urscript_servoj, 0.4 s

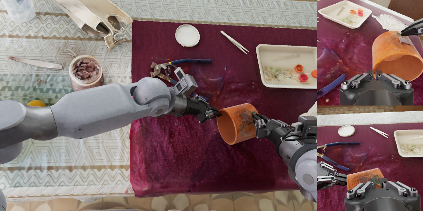R joints -151 18 108 127 100 -35 19, 419 -420 122, 67 1 -74, 1 -100 0, 12. L joints -7 -85 62 -72 -81 27 8, 452 -342 36, 2 -83 -56, -92 -24 31, 7. Camera 161 -6 886, 35 -15 -93, -4 -99 14
servoj([-2.6384, 0.3153, 1.8890, 2.2106, 1.7421, -0.6162, 0.3260]) # right
rq_move(220) # right
servoj([-0.1228, -1.4881, 1.0829, -1.2482, -1.4177, 0.4785, 0.1474]) # left
rq_move(235) # left

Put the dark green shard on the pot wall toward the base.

servoj([-2.6389, 0.3204, 1.8826, 2.2140, 1.7312, -0.6039, 0.3206]) # right
rq_move(177) # right
rq_move(244) # left
